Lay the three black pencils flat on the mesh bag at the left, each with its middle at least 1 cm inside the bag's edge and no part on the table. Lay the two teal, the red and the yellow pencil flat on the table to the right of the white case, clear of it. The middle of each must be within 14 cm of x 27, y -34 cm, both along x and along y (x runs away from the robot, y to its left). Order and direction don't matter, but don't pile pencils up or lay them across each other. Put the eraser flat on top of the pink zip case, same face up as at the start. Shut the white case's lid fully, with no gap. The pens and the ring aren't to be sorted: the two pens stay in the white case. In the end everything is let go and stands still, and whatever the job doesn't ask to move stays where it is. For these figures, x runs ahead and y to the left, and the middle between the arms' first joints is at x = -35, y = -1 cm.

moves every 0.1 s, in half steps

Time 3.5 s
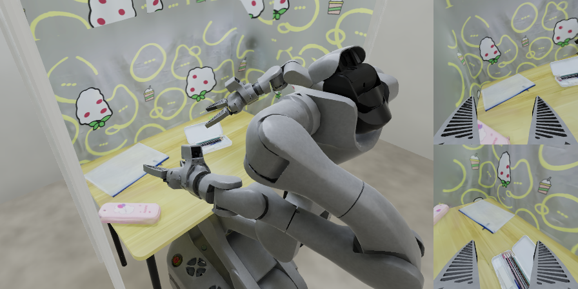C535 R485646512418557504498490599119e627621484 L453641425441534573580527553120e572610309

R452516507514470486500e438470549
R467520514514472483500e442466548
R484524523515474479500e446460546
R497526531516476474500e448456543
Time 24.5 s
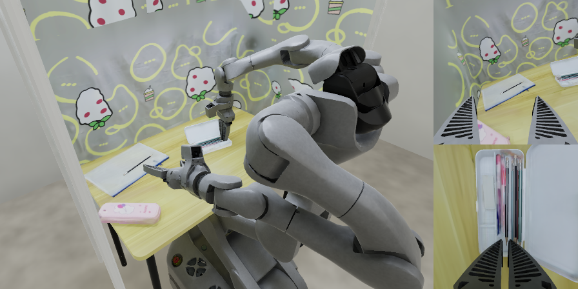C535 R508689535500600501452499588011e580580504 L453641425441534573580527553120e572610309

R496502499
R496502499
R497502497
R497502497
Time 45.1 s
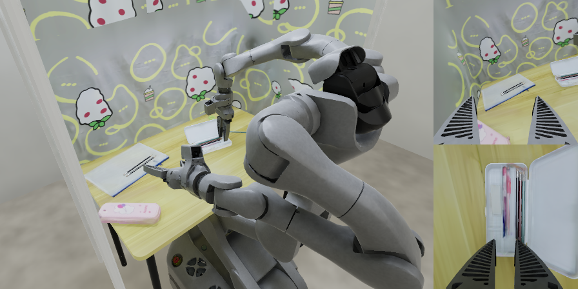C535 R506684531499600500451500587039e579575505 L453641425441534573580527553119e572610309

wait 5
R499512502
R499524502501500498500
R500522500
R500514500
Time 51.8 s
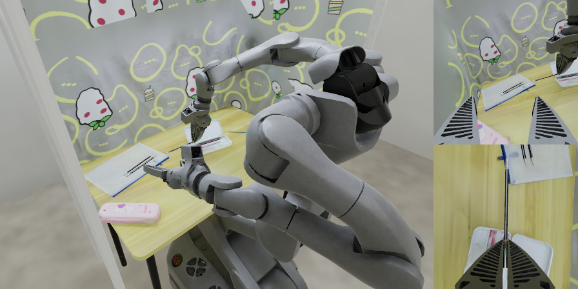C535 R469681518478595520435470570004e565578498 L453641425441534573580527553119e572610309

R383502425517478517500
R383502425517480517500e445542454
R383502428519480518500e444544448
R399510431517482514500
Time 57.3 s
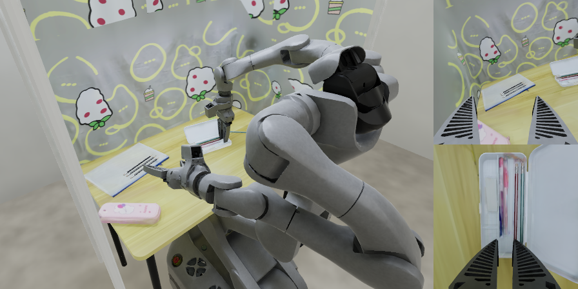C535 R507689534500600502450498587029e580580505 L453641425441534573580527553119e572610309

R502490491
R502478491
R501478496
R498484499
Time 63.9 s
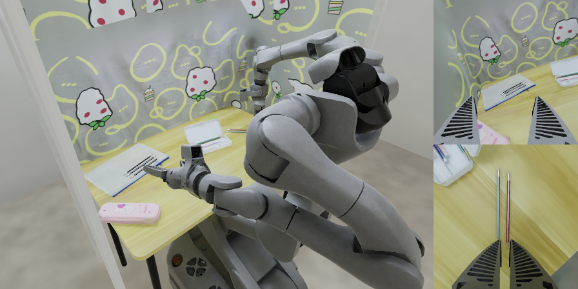C535 R549685559500600501505499600026e605576508 L453641425441534573580527553119e572610309

R460460477504484498540
R437478463506476500525
R425492455507470501507
R418498452507468501500
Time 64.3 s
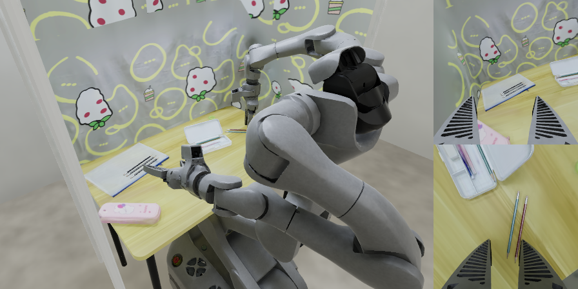C535 R537681551499600504488496599059e602573508 L453641425441534573580527553119e572610309

R415496452506468502500
R412496449506468502500
R412498449506468502500
R412498449506468502500
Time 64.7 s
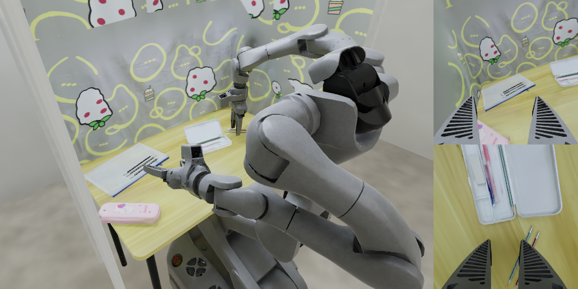C535 R520681541497600508467491594059e594572508 L453641425441534573580527553119e572610309

R413500448507468501500
R428504455506472500500
R443510465504476501500
R470518480502488501500e483518496
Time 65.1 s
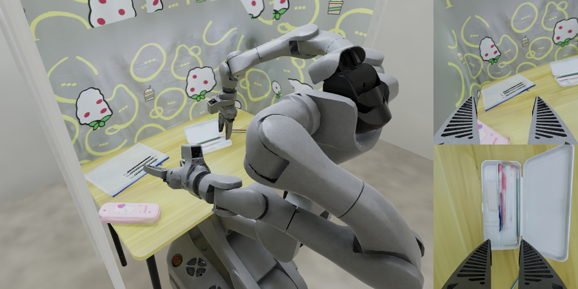C535 R507682534494599511451488586059e586572507 L453641425441534573580527553119e572610309

R489526491
R501520496
R503506503
hold
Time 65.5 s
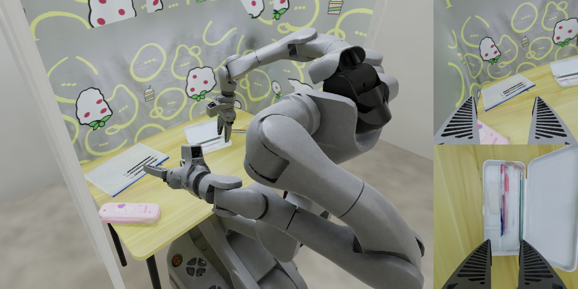C535 R506685533494599510450488586059e585575507 L453641425441534573580527553119e572610309

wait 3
R499508504
R500518506
R500518503
R500514500
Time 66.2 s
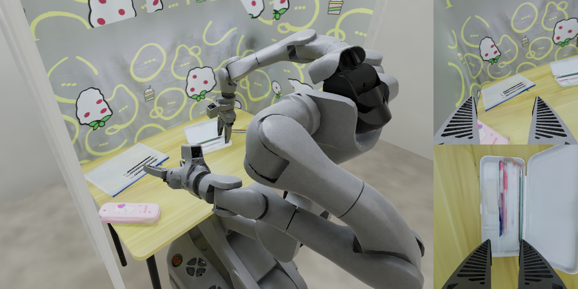C535 R507687534494599511451488586059e585576506 L453641425441534573580527553119e572610309

R498510499
R498508499
R498506499
R500504500
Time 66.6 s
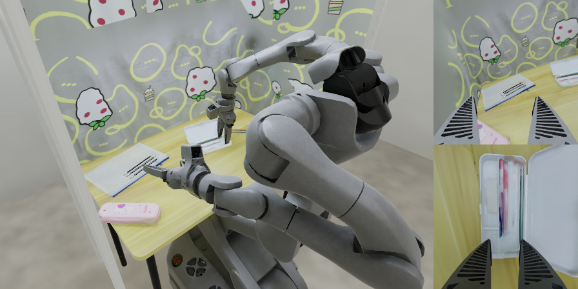C535 R507688533494599511451488586059e585577506 L453641425441534573580527553119e572610309

hold
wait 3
R501500498500500500471
R503498500500500500471
R507500495498500499488
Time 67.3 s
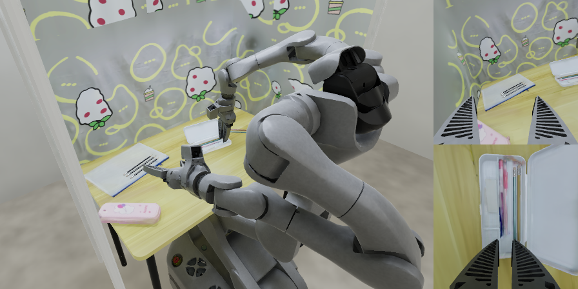C535 R506688534494599511450487586026e585577506 L453641425441534573580527553119e572610309

R504500495
R503494497
R504488495
R503486497500500500513
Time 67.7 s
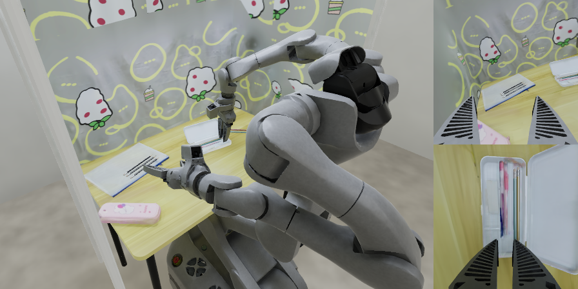C535 R506687534494599511450487586033e585576506 L453641425441534573580527553119e572610309

R506484500498502499513
R507488498488502493507
R507494498478502486500
R499496502486500491500
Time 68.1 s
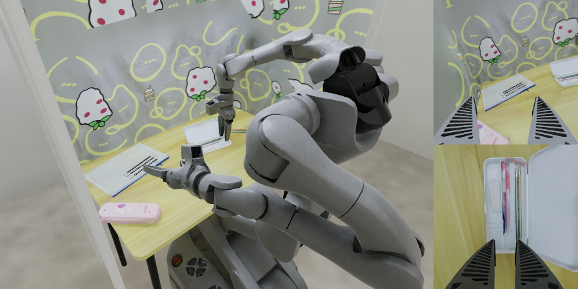C535 R507685533499600502451498587042e581575506 L453641425441534573580527553119e572610309

R494498500
R503502497
R504502498
R504504498
R504504498
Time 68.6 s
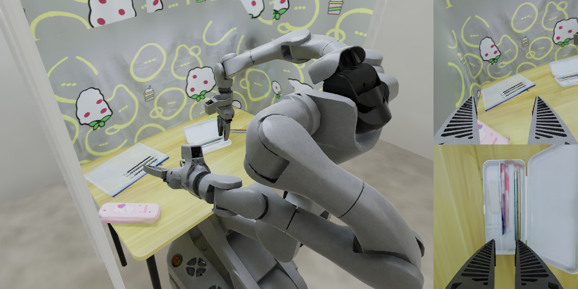C535 R507685533500600501451499587042e580575505 L453641425441534573580527553119e572610309

hold
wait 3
R502510501500496500500
R502520501
R502518501
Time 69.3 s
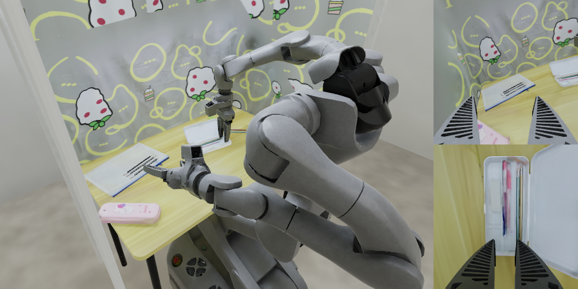C535 R507687533500600501449499586042e580576505 L453641425441534573580527553119e572610309

R500512503
R500508503
R499506502
R499506502
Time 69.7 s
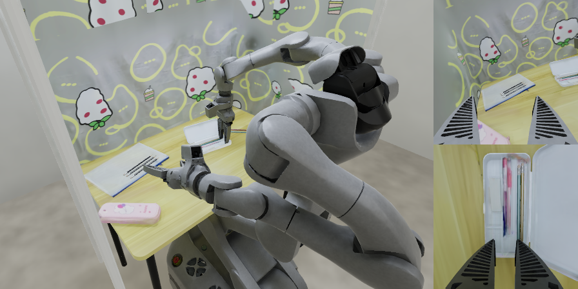C535 R507688533500600501449499586042e580577505 L453641425441534573580527553119e572610309

R497504503
R497502503
hold
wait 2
R500502503500498500485
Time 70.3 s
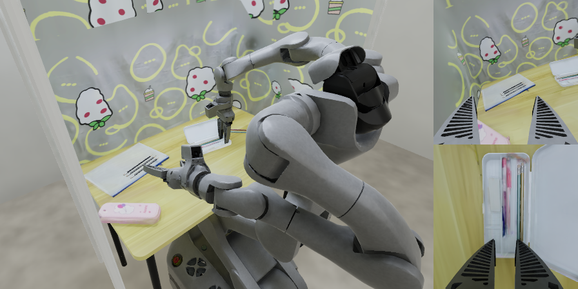C535 R507689533500600501449499586037e579577505 L453641425441534573580527553119e572610309

R502502504500498500485
R503502500500500500494
hold
R503490500
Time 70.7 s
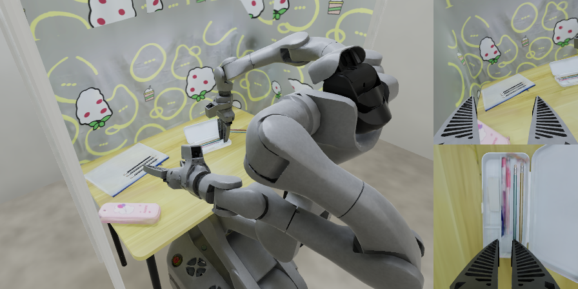C535 R507688534500600501448499586026e580577505 L453641425441534573580527553119e572610309

R503480500
R502478501
R500482503
R490492512
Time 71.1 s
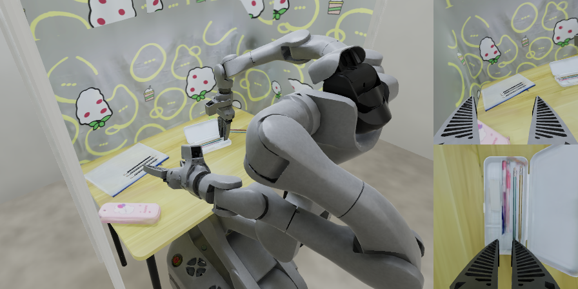C535 R507685534500600501448499586026e579576505 L453641425441534573580527553119e572610309

R479500524
R483510517500500500485
R492516504500500500485
R498510499500500500494
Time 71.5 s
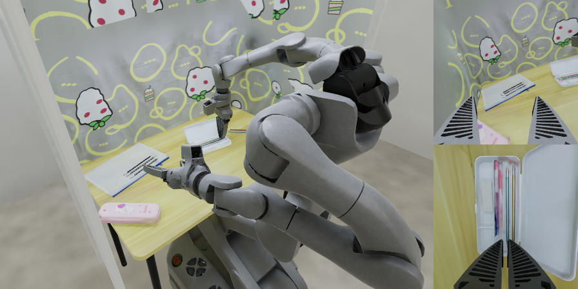C535 R505687537500600501449499586009e576578504 L453641425441534573580527553119e572610309

hold
hold
hold
R495500503499498502500
R493502505
